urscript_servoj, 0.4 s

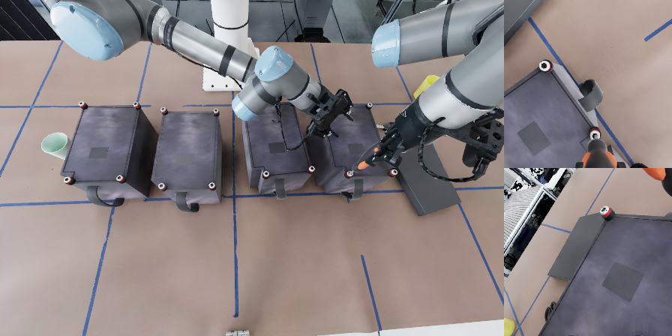R joints 24 -17 44 -21 106 62, 450 327 189, 13 78 -61, 49 -59 -64, 56. L joints -63 -127 -99 -70 -132 -91, 601 326 287, -3 -3 -100, 80 -59 -1, 33. Camera 807 9 705, -40 7 -91, 6 100 5
servoj([0.4165, -0.2917, 0.7664, -0.3640, 1.8461, 1.0864]) # right
rq_move(93) # right
servoj([-1.0955, -2.2178, -1.7243, -1.2261, -2.3052, -1.5923]) # left
rq_move(160) # left

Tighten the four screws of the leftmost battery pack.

servoj([0.4164, -0.2952, 0.7683, -0.3686, 1.8470, 1.0864]) # right
rq_move(92) # right
servoj([-1.0918, -2.2143, -1.7231, -1.2288, -2.3037, -1.5950]) # left
rq_move(226) # left
